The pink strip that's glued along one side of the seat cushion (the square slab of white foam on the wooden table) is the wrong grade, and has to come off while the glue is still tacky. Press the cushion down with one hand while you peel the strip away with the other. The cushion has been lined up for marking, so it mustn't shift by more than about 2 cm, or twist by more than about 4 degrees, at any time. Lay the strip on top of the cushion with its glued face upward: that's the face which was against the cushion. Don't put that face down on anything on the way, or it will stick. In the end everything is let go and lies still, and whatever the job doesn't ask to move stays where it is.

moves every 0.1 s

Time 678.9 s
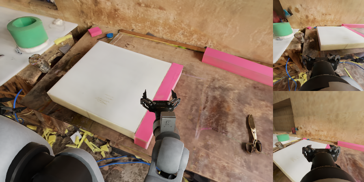C552 R528642361502523597600500498102e500654207 L360686373544560567584499446102e314635233

R499507498495502501500 L515499503500501500500
R498514496491504502500 L530499506500502500500
R495514497490503502500e518484494 L540495509501504500500e483508522
R495508499494502502500e521478491 L526496506501503500500e480498518
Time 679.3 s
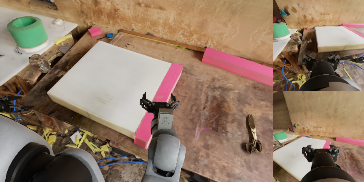C552 R528646360506533594600503492102e504651206 L370686375545560566583499444102e311638238

R495512497492502501500 L527497504501503500500
R495516495490503502500 L532499505500503500500
R494516496489503502500e539457492 L540495508501504500500e483513532
R496512497492501501500e532461493 L526496506e480501526
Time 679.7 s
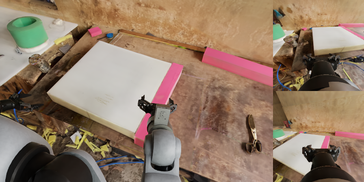C552 R526652358509545589599505487102e515640203 L381685378547560565581500441102e305641248

R496512497492501500500 L527497503500503500500
R498515495491504501500 L532498506
R494517495489503502500e533465507 L539495508501503499500e471500555
R494512497492501502500e527467505 L526498503501504500500
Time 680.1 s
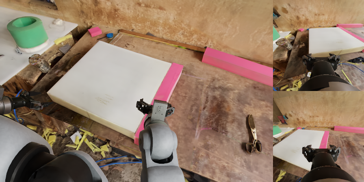C552 R525658356511556582598506482102e526629205 L393685380549560563579500439102e297642263

R497510498493502500500 L525499504500503501500
R498514496491504502500 L530499507500502501500e487504553
R494516496489503503500e528474518 L538497508501504500500
R497510498493501501500e523472513 L524499504
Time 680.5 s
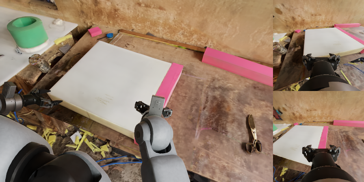C552 R524663355513566574597507477102e535621210 L405684382551560562577500436102e293644282

R499511498493502500500 L524499505500502500500e497502542
R499516495490504502500 L530500506500502501500e499502556
R497516496489503502500 L536498509501504501500
R499509499493502501500e519472519 L524499505
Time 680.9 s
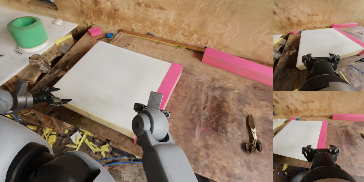C552 R523668353514575564596506471102e543612218 L416684385553560560575501434102e295647300

R498511497493502501500e517471519 L523499506e508504537
R497517492490503501500 L530500506500502500500e513504547
R496519491489504502500 L536498509501504501500
R497512495493503501500 L523500507
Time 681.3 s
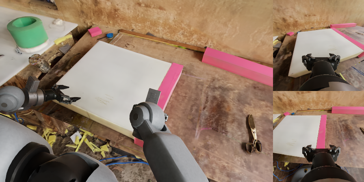C552 R522674350515583554594505466102e549603226 L428683387554560559573501431102e300649316

R496513491494502501500 L524499506500502500500e516503531
R492517484492503502500 L530500507500502500500e520502539
R490520480490504502500 L536497510501503500500
R492513487493502501500 L523500506
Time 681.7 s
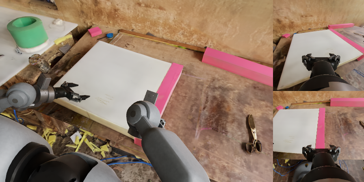C552 R519680345516588544592503461102e551600231 L439683389556560557570501429102e309652328

R492512487495501501500 L523500506500502501500e519500527
R490514483494502502500 L530500507e524498535
R487517479493502502500 L537497510501502500500
R492511487495501501500 L523500506
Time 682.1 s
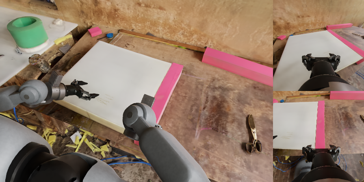C552 R516685338515592537591502459102e552598234 L451682392558560555568502427102e318653339

R491512486495501501500 L520504511500501501500e516494522
R490514483494502501500 L526507516e521492528
R487517478493502502500 L530507520501501501500
R487517477492502502500 L526514520
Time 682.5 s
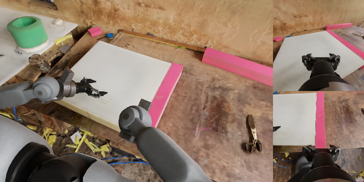C552 R513690333515594530590500456102e553596237 L460684396558561554567502426102e326652346

R487519475492502502500 L523517523
R489516480493502501500 L518517521e515489520
R493509488496501501500 L512520515e508485519
R498502496e500500501 L507522512
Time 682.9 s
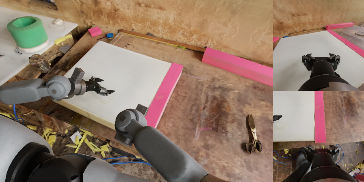C552 R509695325514597521589498454102e555594242 L469691404558560554567502426102e333650353

R499501499 L502518506
L501514503e499490508
L500514501e498488509
L498512502
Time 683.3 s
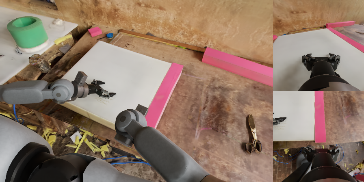C552 R509695325513597521589498454102e555594242 L470697404558561554567502426102e334647355

L498510501
L498511500
L496514499e498492505
L496513498e498490507
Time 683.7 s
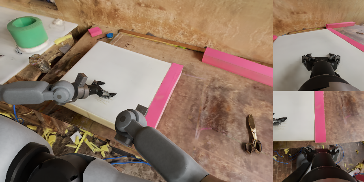C552 R509695325513597521589498454102e555594242 L470698405559559555567502426102e334646356

L495514498
L495516498
L494517497
L494519497
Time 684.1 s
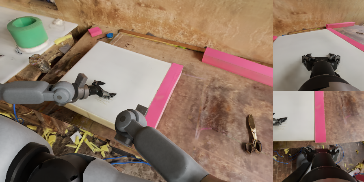C552 R509695325513597521589498454102e555593242 L470699405559558556567502426102e334645358

L493521496e498496502
L493521496498500502500e498495503
L492520496497500503500
L492519495497500503500
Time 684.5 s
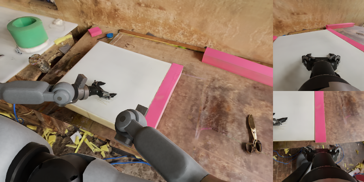C552 R509695325513597521589498454102e555593242 L470699405560557556567502426102e333643358

L492519495497500504500
L492519495497500504500
L492519495497500504500
L492519495497500503500
L492519495497500503500
L492519495497500503500
L492520495498500504500
L492520495498500504500
R502508502500500500492 L492519495497500504500
R504517505500499500492 L492519495497500503500
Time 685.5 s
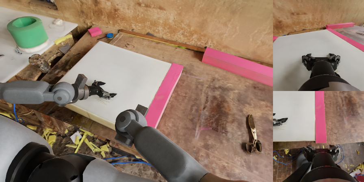C552 R509697327513597522589499454099e555593243 L470699405560557556567502426102e334643359

R506522504499499500493 L492519495497500503500
R506519503 L492520495497500503500
R505515502 L492520495497500504500
R504512502 L492520495497500504500
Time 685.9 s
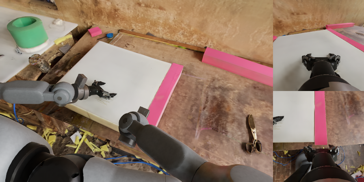C552 R511703328513597522589499455094e556591250 L471699405560557556567502426102e333643359

R503511502 L492520495497500504500
R503509501 L492519495497500503500
R502508500 L492519495497500503500
R501506500 L492519495497500504500
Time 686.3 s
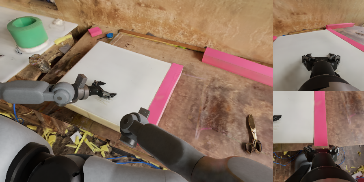C552 R511707329513597522589498455094e557590253 L471699405560557556567502426102e333643359

R502506500 L492520495497500504500
R502507501 L492520495497500504500
R502507501 L492519495497500503500
R501504500499500500460 L492519495497500503500
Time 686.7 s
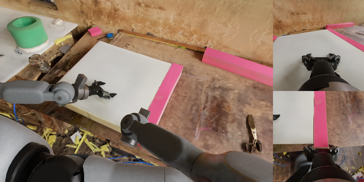C552 R512709330513597522589498455089e557590256 L471699405560557556567502426102e333643359

R501502499499500500460 L492519495497500503500
R500501499500500500460 L492520495497500504500
R500501499500500500460 L492520495497500504500
R500500499500500500460 L492519495497500504500
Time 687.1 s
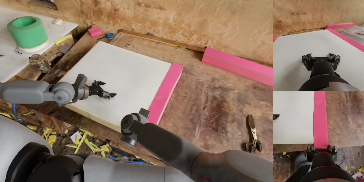C552 R512709330513597522589498455068e557590256 L471699405560557556567502426102e333643359

R500500499500500500460 L492519495497500503500
R500500499500500500460 L492519495497500503500
L492519495497500503500
L492520495497500504500
L492520495497500504500
L492519495497500504500
L492519495497500503500
L492520495497500503500
L492520495497500503500
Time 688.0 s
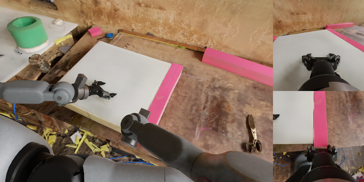C552 R512709330513597522589498455067e557590256 L471699405560557556567502426102e333643359

L492520495498500504500
L492520495498500504500
R502500499 L492520495497500504500
R504500498 L492519495497500503500
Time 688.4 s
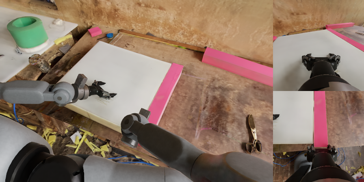C552 R512709330513597522589498455067e557590255 L471699405560557556567502426102e333643359

R505500497500499500490 L492519495497500503500
R505500497 L492520495497500503500
R506500496 L492520495497500504500
R508499496500499500490 L492520495497500504500
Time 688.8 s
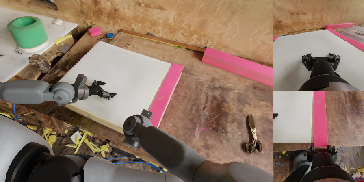C552 R515708328513597522590498457067e556591249 L471699405560557556567502426102e333643359

R511499495 L491520495497500504500
R511499495 L492519495497500503500
R510499497 L492519495497500503500
R508499499 L492520495497499504500
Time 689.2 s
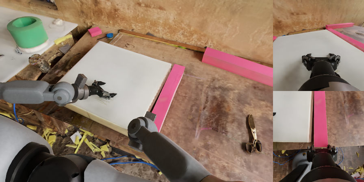C552 R518708326513597522590498457067e555594241 L471699405560557556567502426102e333643359

R508499499 L491520495497499504500
R509499499 L491520495497500504500
R509498499 L491520495497500503500
R509498500 L491520495497500503500
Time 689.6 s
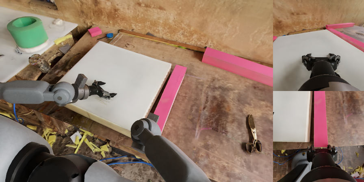C552 R520708324512597521590498457067e553596237 L471699405560557556567502426102e334643359

R506499501 L491520495497500504500
R504499503 L491520495497500504500
R502499503 L491520495497500504500
R502499503 L491520495497500504500
R502498503 L491520495497500504500
R502498503 L491520495497500504500
R502499503 L491520495497500504500
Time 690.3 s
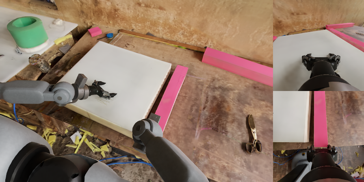C552 R521708324513597521590498457067e553597235 L471699405560557556567502426102e334643359

R501499502 L491520495497500504500
R501499502 L491520495497500504500
L491520495497500504500
L491520495497500504500
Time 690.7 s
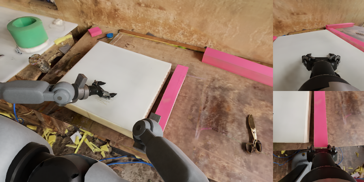C552 R522708325513597522590498457067e552598233 L471699405560557556567502426102e333643359

L491520495497500504500
L491520495497500504500
R501497500503500506490 L490505495497500504500
R501495499506500512490 L489490494497500504500
R505496498505502511490 L489487495498500503500
R505495499505503511490 L493477497
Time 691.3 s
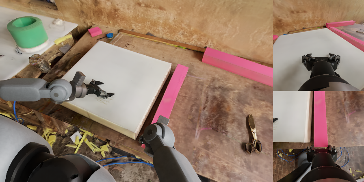C552 R521706325499596528590513458068e546603220 L467696404558561554567502426102e331641359

R503494500506502513490e483502473 L494465499
R505496498505503510490e489491482 L496467500
R506497495504502509490 L487474499e485479505
R503496495505501512490 L476478497e475473502
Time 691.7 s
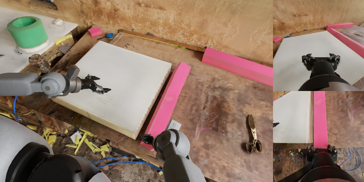C552 R521704325486593535586529458069e542602214 L464686403558561554567502426102e328636361

R506497495504502511490e496483493 L474478499
R506498494504502510490 L475482495
R503497495505501511490 L471483495
R504497495504502511490 L469484496
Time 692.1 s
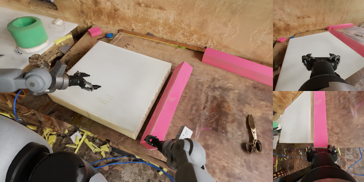C552 R521701325469585543578548461069e540597211 L450679403558561554567502426102e315627357

R505496496504502511490 L470483496e470474488
R503495496505501511490 L469484495e469472486
R504496495505501511490 L470484496
R503496495505502511490 L470486495
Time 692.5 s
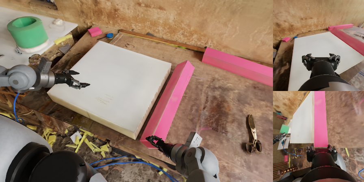C552 R522698325457575550569563465069e540596210 L438673401558561554567502426102e303617350

R503496495505502512490 L469484496
R503496496505502511490 L470484497
R503496497505502511490 L470484496
R501494498506501511490 L468484496
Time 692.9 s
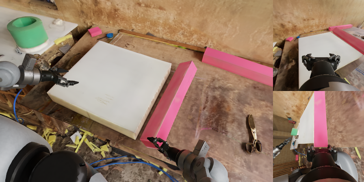C552 R522696324446562557557577470069e540596211 L425668400558561554567502426102e292609340

R502495498505501511490 L469485497
R500491498506501513490 L484490498
R498486499508501515490 L496496499
R498484499509501516490 L501498499
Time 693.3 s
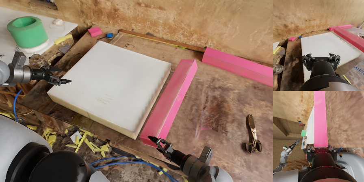C552 R521691324437547562543588477069e543596215 L419665399558561554567502426102e287604333

R498484499509501516490
R496484499509501516490
R494485499508501517490
R482491505507500514490
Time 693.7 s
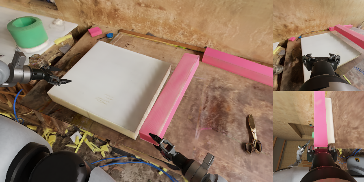C552 R518682325430519569518598492068e549596225 L419665399558561554567502426102e287604333

R471497510505500510490
R468497510504499509490e514499535
R466498509502499508490
R464502511501499506490
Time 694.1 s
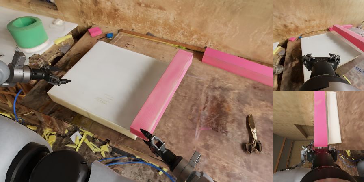C552 R508681330429508570508600497068e554596238 L419665399558561554567502426102e287604333

R462500513502499506490e512499550
R475501507501499504490e509497541
R475501506
R472501512
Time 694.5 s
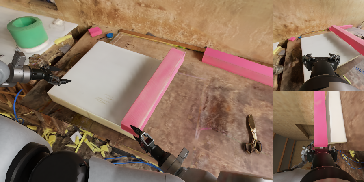C552 R496681335429503570504600499068e557596253 L419665399558561554567502426102e287603333

R463499514500499503490
R476498508 Le500495502
R476500508 Le500494502
R472502512e500502528
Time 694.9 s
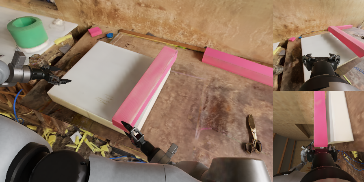C552 R486681340429502570503600500067e557597261 L419664400558561554567503426102e287602334

R462499515e500504536
R475500507
R478502506
R478506509
